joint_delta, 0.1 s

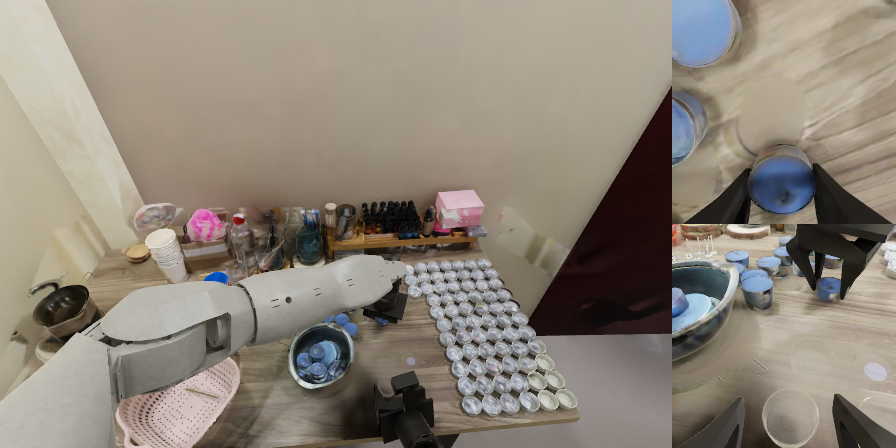R joints 16 -19 30 110 -14 -18 -19, 466 -39 41, 89 25 -38, 28 -96 0, 54. L joints 66 16 -96 -66 124 45 -48, 651 -47 16, 16 -6 -99, -35 -94 0, 38. Torso joints -310. Base. Camera 156 58 748, 76 1 -64, 0 -100 -2

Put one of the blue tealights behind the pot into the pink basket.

R506494491532492475498502 L501501500495500496497497 B500500500
